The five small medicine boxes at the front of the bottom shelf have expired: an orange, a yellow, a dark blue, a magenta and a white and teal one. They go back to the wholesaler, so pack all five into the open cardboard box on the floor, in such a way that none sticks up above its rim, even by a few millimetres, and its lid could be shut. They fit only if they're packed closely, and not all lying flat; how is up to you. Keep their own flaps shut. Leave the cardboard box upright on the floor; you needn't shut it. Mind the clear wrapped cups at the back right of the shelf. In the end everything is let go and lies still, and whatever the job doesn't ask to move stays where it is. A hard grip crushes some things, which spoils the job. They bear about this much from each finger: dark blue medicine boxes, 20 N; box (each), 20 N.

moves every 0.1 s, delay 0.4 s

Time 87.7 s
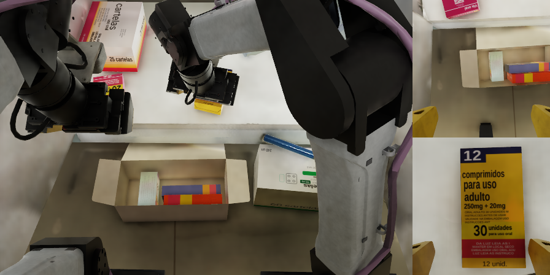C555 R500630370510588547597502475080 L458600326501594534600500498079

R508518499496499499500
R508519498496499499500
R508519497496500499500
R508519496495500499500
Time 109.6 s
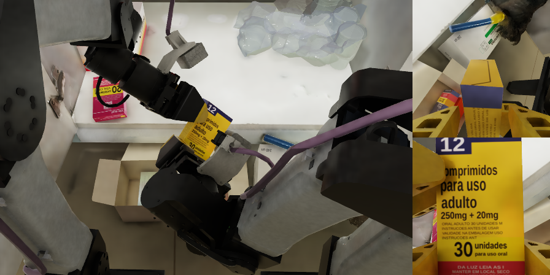C555 R494622329486534593573567486060 L498611338575565491544440434040

L500500500500500500495
L500500500500500500495
L500500500500500500495
L500500499499500500495
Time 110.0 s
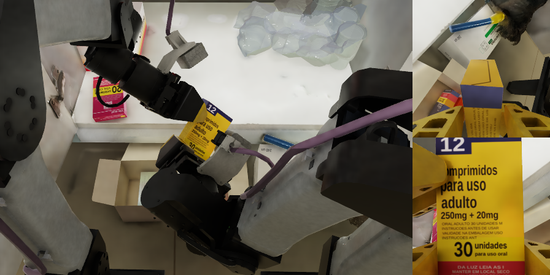C555 R494622329486534593573567486060 L498611338575565491544440434033

hold
hold
L500500499499500500508
hold
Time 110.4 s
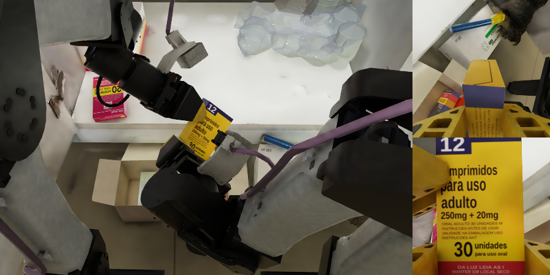C555 R494621329486534593573567486060 L498611338575565491544440434028

hold
hold
hold
R500501500500500500518
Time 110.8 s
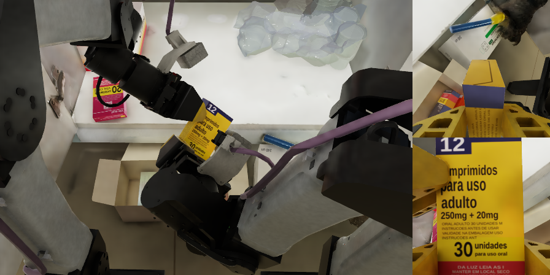C555 R494621329486534593573567486060 L498611338575565491544440434028

R500501500500500500518
R500501500500500500512
hold
L500500502
L500500502
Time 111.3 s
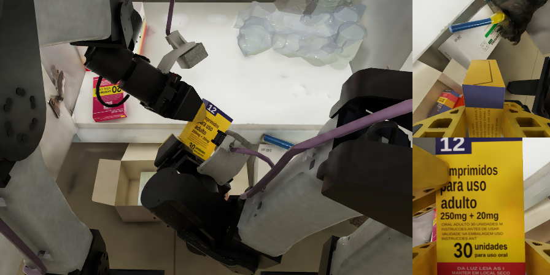C555 R494622329486534593573567486077 L498611338575565490544439434028

R501499498 L500500502
R501499496 L500500502
R504495486499500500500 L500500502
R507491477499500499500
R518485474496499496500
R531486477493499492500
R544489488488498485500 L500504502504503504500
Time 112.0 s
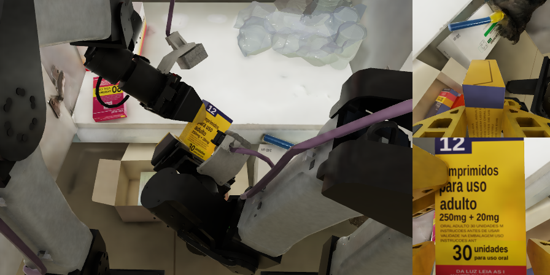C555 R494622328485535592573567487077 L498611338575565490544439435028

R549495495484494480500 L499507501506505507500
R551502498480491475500 L499514500510508512500
R550506497478488473500 L497519500514511517500
R546507493476484472500 L496522500517513520500
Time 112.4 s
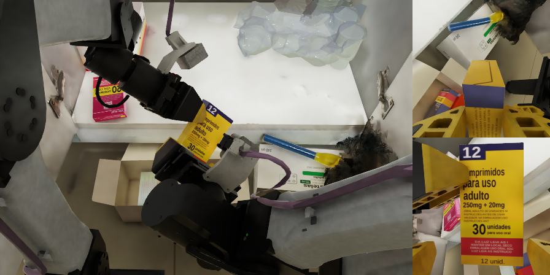C555 R497613321480537590571569488077 L498611338575565490544439434028

R543507491475482473500 L494523499518514522500
R540505490474480475500 L492522498519514522500
R537503488474478477500 L491521499520514523500
R534501487474477479500 L491521500520513523500
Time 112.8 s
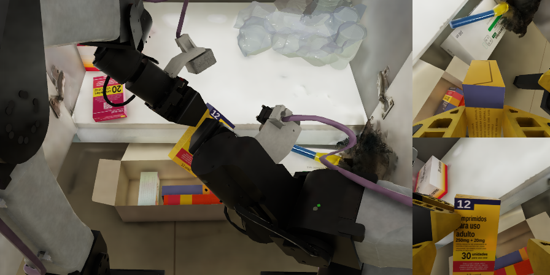C555 R513607324485553583580556479077 L500615337567573489543449426028

R532499487474476481500 L491521501520513522500
R530498487474476482500 L491521502520513522500
R529497488475477484500 L491520503520513521500
R517499487482480489500 L491513505517509517500
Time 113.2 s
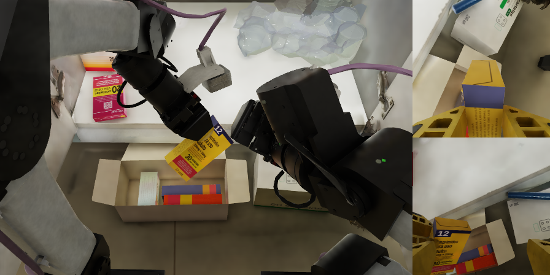C555 R530604326492571570591534476077 L500621335552585492539469413028

R515499488484482491500 L491511506516509516500
R513498488486484493500 L491509507516508515500
R517494493487488493500 L493510505515508514500
R514494494489490494500 L493512503516509515500
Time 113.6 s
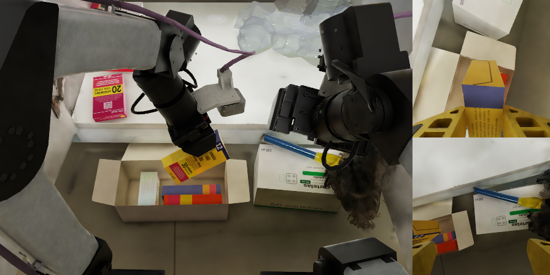C555 R541601326498585553597514481077 L501626333537593497530485406028

R510497492490491495500 L493512505516509516500
R506498492492493497500 L493509506515508515500
R503499493494495499500 L493507508515507513500
R500500494496497500500 L492507508514506512500
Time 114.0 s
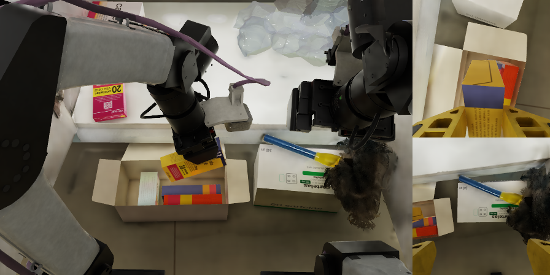C555 R547600326500591541600504491077 L500630332527596504522498403028

R498500494497498501500 L492508506513506512500
R497500495 L493506506512506511500
R498500495 L493505507512505510500
R498500496 L493505506511504510500
